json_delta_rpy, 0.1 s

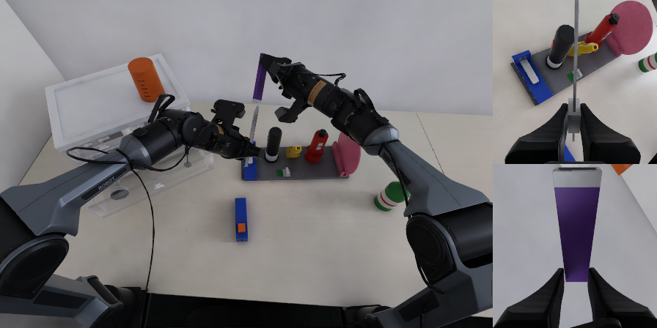R 492 -25 366, 69 72 -3, -53 53 66, 24. L 348 14 219, 36 -50 -79, -45 -83 33, 11. Camera 3 -2 709, 53 3 -85, 7 -100 1

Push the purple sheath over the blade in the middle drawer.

{"right": {"position": {"x": -1.7, "y": 0.5, "z": -0.6}, "grip": 0.00}, "left": {"grip": 0.00}}
